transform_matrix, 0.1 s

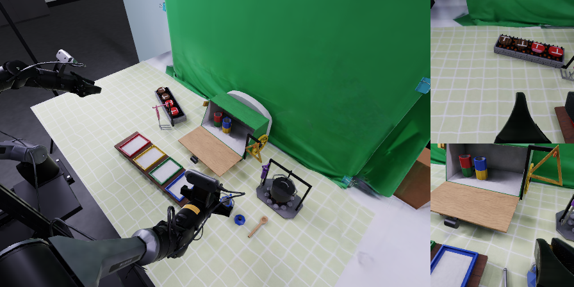R 358 -204 130, 86 29 -43, 33 -94 3, 8. L 275 353 221, 81 3 -58, 3 -100 0, 45. Camera 125 -444 698, 45 48 -75, 74 -68 0
right matrix: 0.396 0.334 0.855 0.358 0.170 -0.942 0.289 -0.204 0.902 0.031 -0.430 0.130; gripper: 0.008
left matrix: 0.579 0.032 0.815 0.275 0.016 -0.999 0.028 0.353 0.815 -0.003 -0.579 0.221; gripper: 0.045

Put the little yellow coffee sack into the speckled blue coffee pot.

right matrix: 0.364 0.290 0.885 0.339 0.123 -0.957 0.263 -0.227 0.923 0.013 -0.384 0.128; gripper: 0.000
left matrix: 0.580 0.032 0.814 0.275 0.015 -0.999 0.029 0.353 0.814 -0.005 -0.580 0.221; gripper: 0.044
